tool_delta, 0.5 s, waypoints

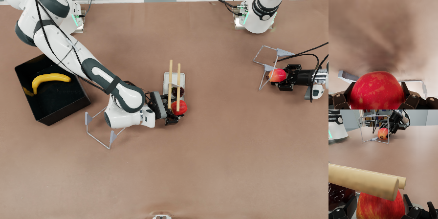R 62 1010 376, 87 40 30, 32 2 -95, 82. L 538 1020 540, -67 64 38, -49 0 -87, 79. Camera 1044, -1 94 34, 100 1 0

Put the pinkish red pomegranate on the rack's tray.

R504499470500500499500 L478500482500500500460
